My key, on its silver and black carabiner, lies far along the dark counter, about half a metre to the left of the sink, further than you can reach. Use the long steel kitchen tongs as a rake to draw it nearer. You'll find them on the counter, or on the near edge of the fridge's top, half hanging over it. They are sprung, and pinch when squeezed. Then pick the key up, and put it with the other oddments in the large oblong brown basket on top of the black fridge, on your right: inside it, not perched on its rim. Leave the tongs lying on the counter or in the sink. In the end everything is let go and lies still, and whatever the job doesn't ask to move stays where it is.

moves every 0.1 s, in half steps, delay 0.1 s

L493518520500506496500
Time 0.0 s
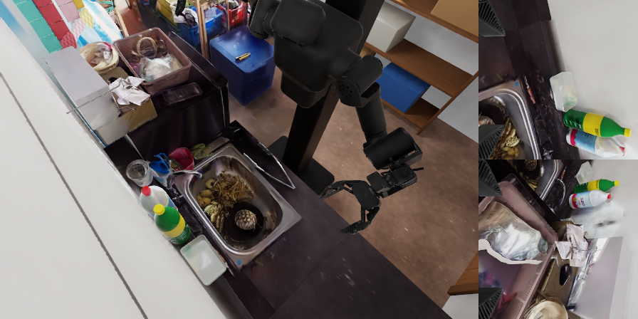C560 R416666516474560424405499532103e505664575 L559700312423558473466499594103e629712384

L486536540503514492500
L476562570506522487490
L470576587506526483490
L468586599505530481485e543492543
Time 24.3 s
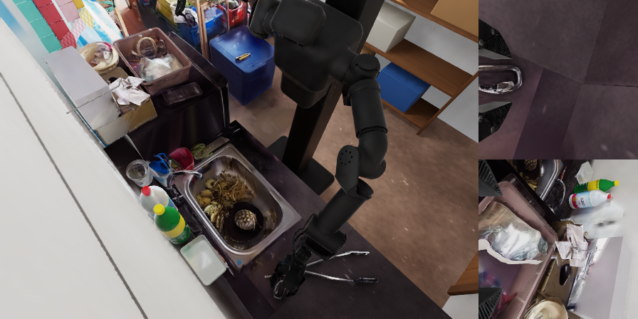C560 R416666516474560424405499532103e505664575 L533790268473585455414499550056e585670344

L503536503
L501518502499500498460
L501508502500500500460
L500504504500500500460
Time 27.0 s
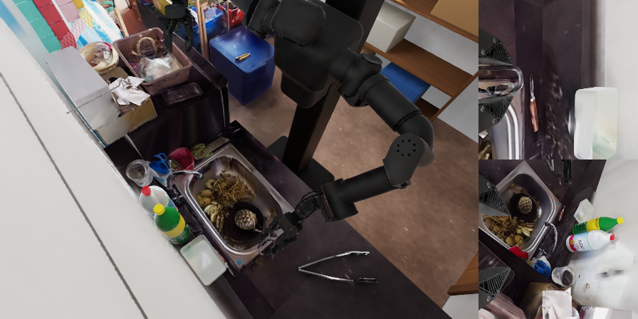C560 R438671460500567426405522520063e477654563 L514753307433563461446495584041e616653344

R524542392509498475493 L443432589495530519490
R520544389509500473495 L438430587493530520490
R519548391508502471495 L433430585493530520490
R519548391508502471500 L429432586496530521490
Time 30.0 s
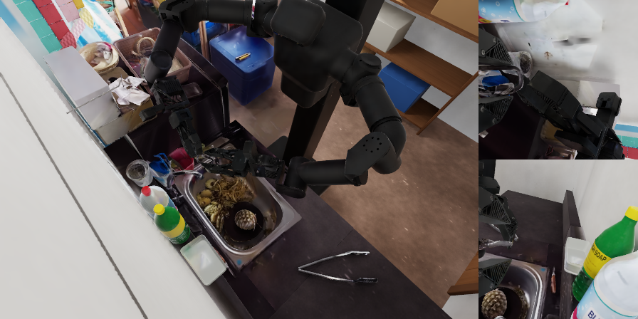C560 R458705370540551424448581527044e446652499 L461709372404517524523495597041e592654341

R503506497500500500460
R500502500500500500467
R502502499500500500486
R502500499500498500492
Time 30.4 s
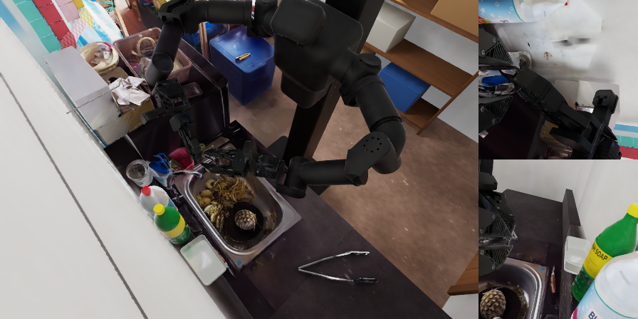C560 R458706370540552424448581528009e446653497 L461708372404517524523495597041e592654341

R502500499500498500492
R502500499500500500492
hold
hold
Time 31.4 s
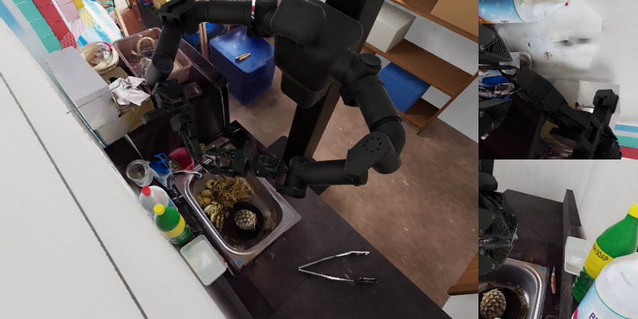C560 R458706370540552424448581527008e446653497 L461709372404517524523496597052e592654341

hold
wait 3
L521496494
L541492490
L568490477
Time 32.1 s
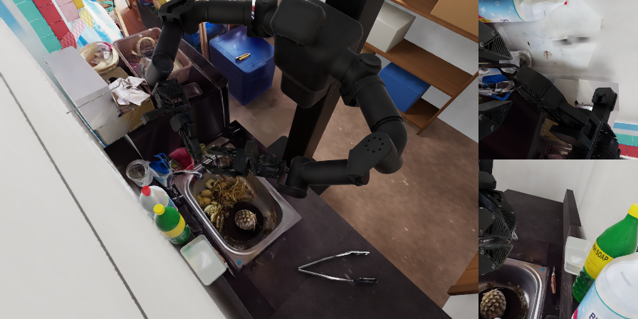C560 R458706370540552424448581527008e446653497 L465708371404517524524496597053e597653341

L585486470
R484488519 L589488458
R467476537 L586490455
R450452565502504506493 L566492461
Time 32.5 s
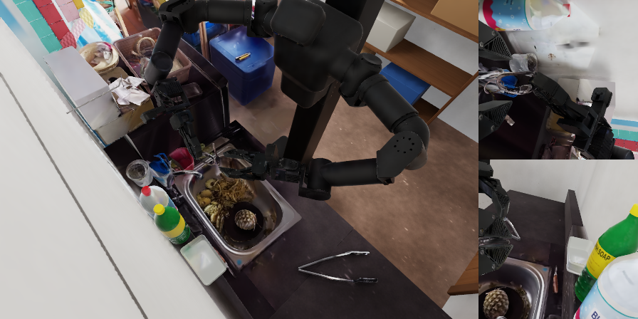C560 R456704374541552425448581528008e446651502 L482706366405518525525496597053e613653343

R450436586506506509493 L548494468
R453422598504506511493 L524494484
R455420604505506513493 L508498493
R457418608506508515493
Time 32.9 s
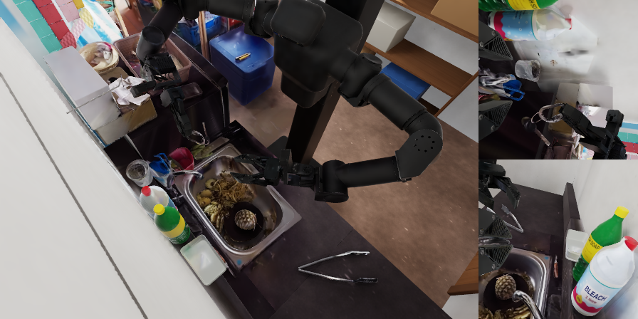C560 R447692394534559426444576534008e448645516 L488705362404517524523496597053e623654346

R456418606506508515493
R456420606506506515493
R452422607506508515493
R444428608505510513493
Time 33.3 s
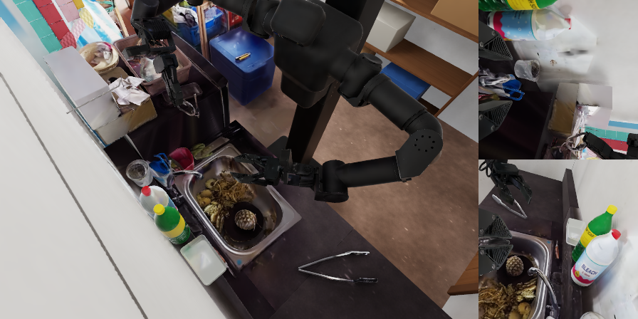C560 R439677417525566429439567541008e452641531 L488705362404517524523496597053e623654346

R440438610505510513493
R433450613507512512493
R430456612506512510493
R424466612506514510493
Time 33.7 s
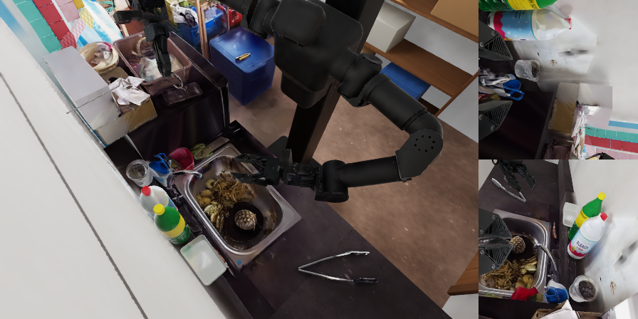C560 R426667441515572432436559549008e456638539 L488705362404517524523496597053e623654346

R420474612506514510493
R417486611506514509493
R415490611505512507493e550388517
R398490638508514510493e548398513
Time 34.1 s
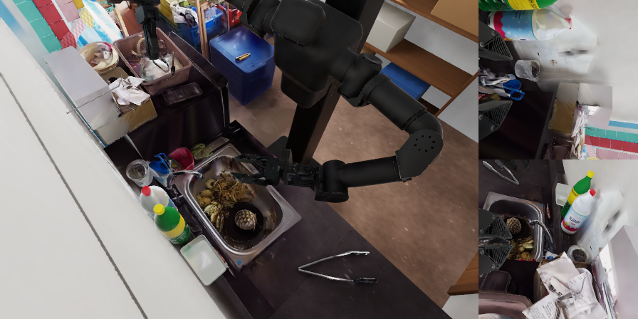C560 R415667456507575434437555555008e460633542 L488705362404517524523496597053e623654346

R373492673509522512493e540426514
R360494694511524513493e532446509
R358492696511524513493e521456498
R369496685511522511493e509464486
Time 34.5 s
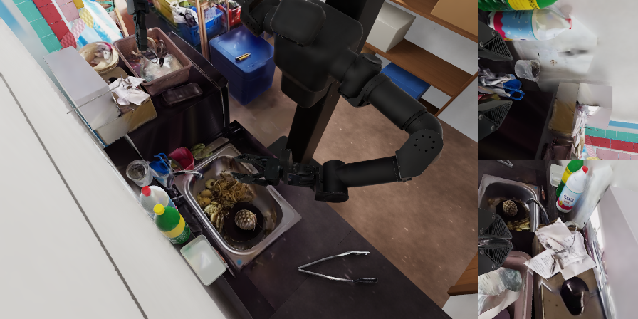C560 R396668477498577437440550563008e463624541 L488705362404517524523496597053e623654346

R383502671513520510493e498472473
R414508631511516506493
R452514575509512501493
R478508530504504500493
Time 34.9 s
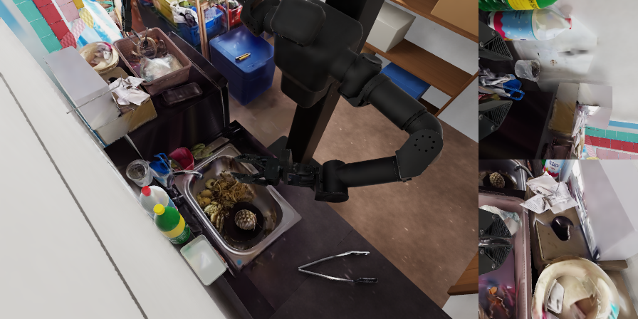C560 R379668501488580441445544571007e463620538 L488705362404517524523496597053e623654346

R491506510
hold
hold
hold
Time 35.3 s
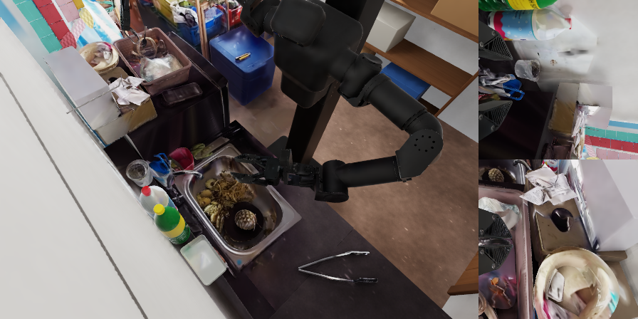C560 R378669502487581442446543572007e462621537 L488705362404517524523496597053e623654346

hold
R498522501501508502493
R497544499501514502493
R505562491496520500493
R504572490496524500493
R504572490495522498493
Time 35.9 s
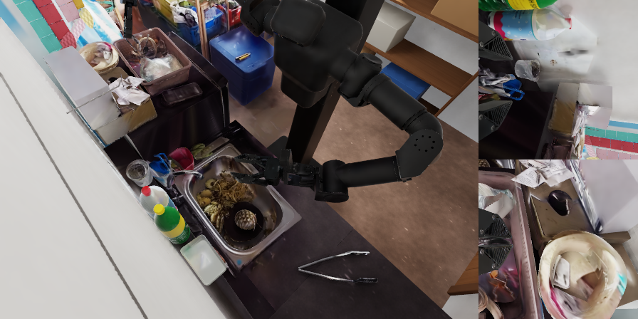C560 R377682503478582447457541581007e463630544 L488705362404517524523496597053e623654346

R504568490496520500493
R503550492496510500493
R503532492
R499522496
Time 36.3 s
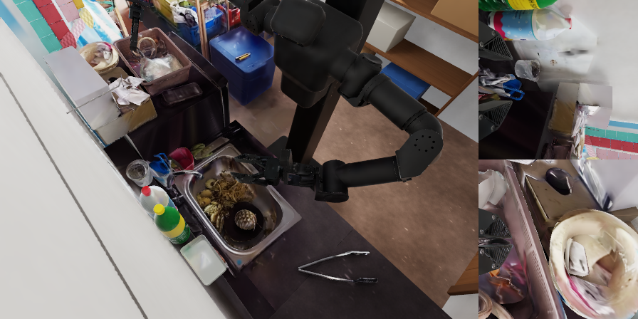C560 R378693502474581447465543583007e464642551 L488705362404517524523496597053e623654346

R501524497
R501514497
R501506497
R504506499
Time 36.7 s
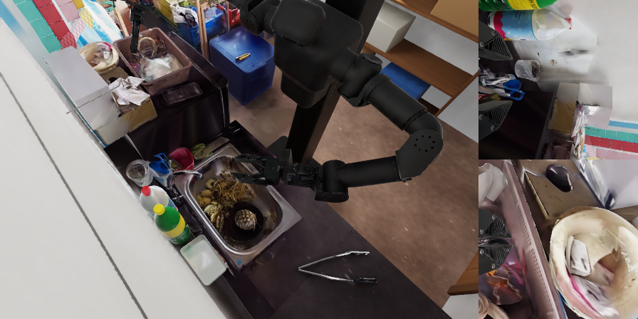C560 R377696502473580447464543583007e464644551 L488705362404517524523496597053e623654346

R502506499
R502504499
R504506500
R504506500
R504504499
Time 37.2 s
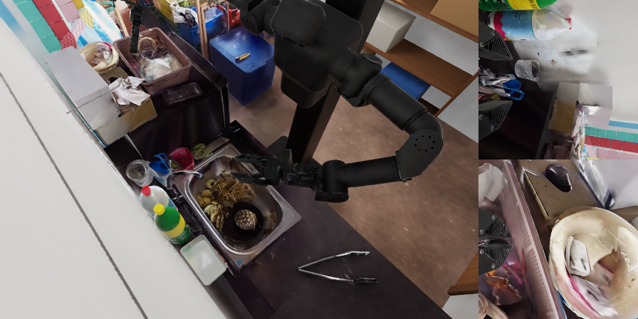C560 R377696502473580447464543583007e464644551 L488705362404517524523496597053e623654346

R503504501
R503504501
R503504501
R503504501
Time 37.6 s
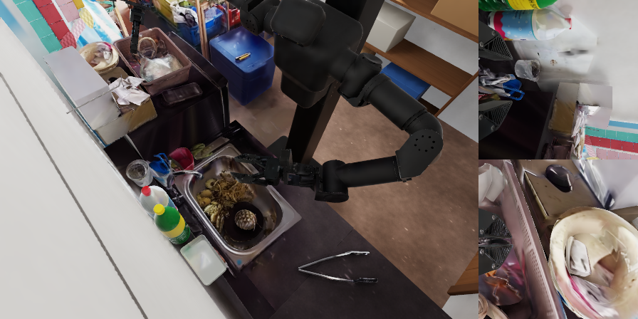C560 R377696501473580447464543583007e464645551 L488705362404517524523496597053e623654346

R503504501502500499530
R503504501502500499530
R500500500500500500523
R497494499501500502508
R497494499
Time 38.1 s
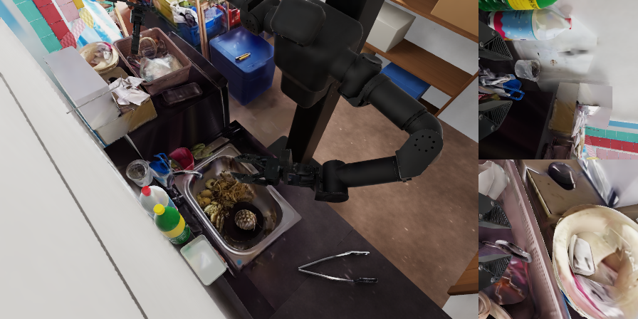C560 R378697502474581448465542583035e464645551 L488705362404517524523496597053e623654346

R497496499
R499496498
hold
R500474504
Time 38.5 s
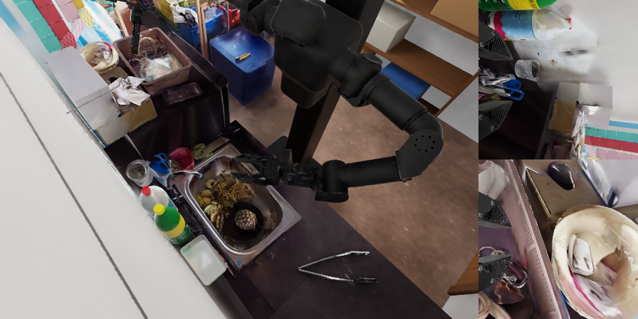C560 R378696502473581448464542583035e464643551 L488705362404517524523496597053e623654346

R499450509
R511424522506496504511
R526414533513490506511
R543404532517484510525
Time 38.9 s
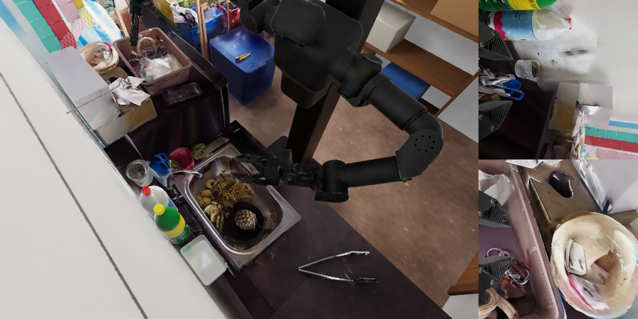C560 R381684505475583450461539583043e467636551 L488705362404517524523496597053e623654346

R555406545526482516520
R546426544521486515522
R534446532515490511513
R519478514508494503508
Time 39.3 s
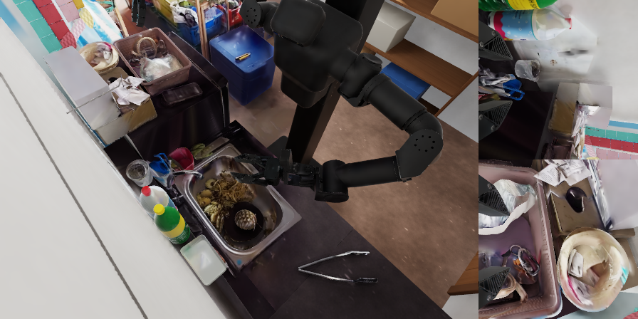C560 R390669512472587459449523583069e474624554 L488705362404517524523496597053e623654346

R506492504e512484502
hold
R500502504
hold
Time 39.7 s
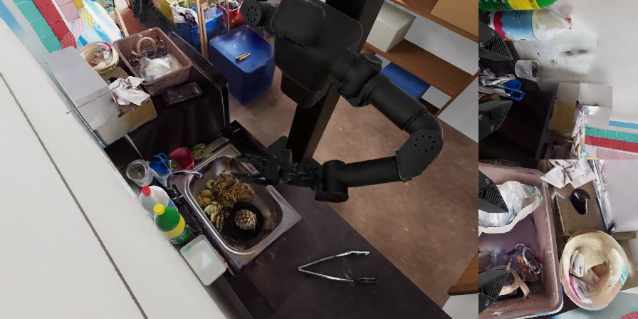C560 R391668513473587460448522583072e476622555 L488705362404517524523496597053e623654346

hold
hold
hold
hold
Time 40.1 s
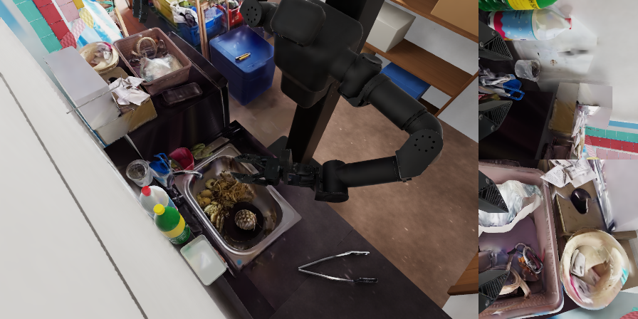C560 R391668513473587460448521583072e476622555 L488705362404517524523496597053e623654346

hold
hold
hold
hold
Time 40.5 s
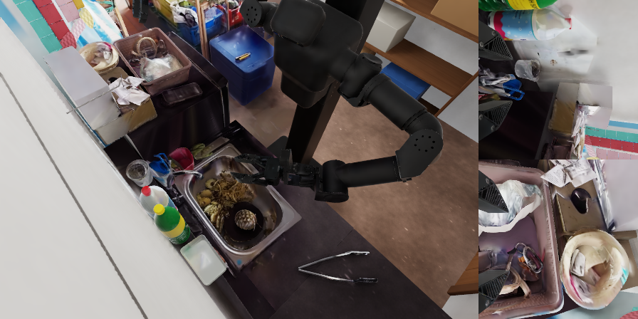C560 R391668513472587460448521583072e476622555 L488705362404517524523496597053e623654346

hold
hold
hold
hold
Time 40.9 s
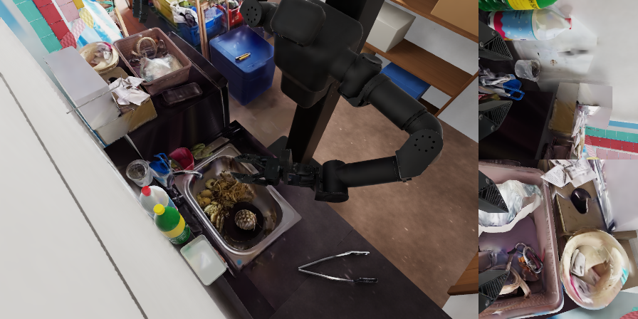C560 R391668513472587460448521583072e476622555 L488705362404517524523496597053e623654346

hold
hold
hold
hold
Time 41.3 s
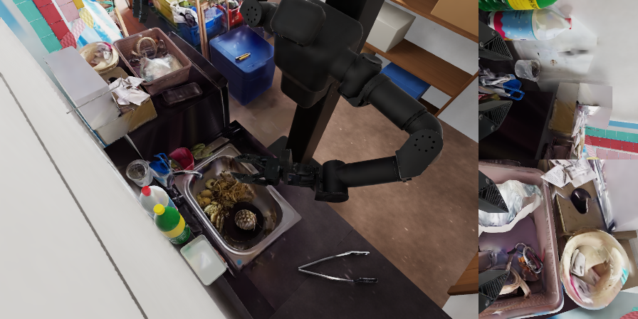C560 R391668513472587460448521583072e476622555 L488705362404517524523496597053e623654346

done
